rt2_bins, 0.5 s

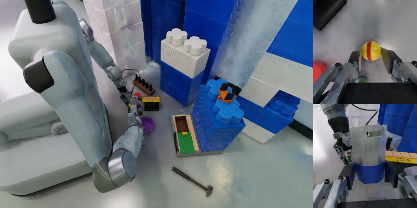R 252 33 160, 24 91 -33, 97 -22 11, 52. L 228 157 22, 18 -38 -91, -90 -43 0, 35. Camera 160 -642 1022, 21 58 -79, 94 -35 0

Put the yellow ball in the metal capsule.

0 128 128 128 128 128 128 226 127 127 170 126 129 130 185
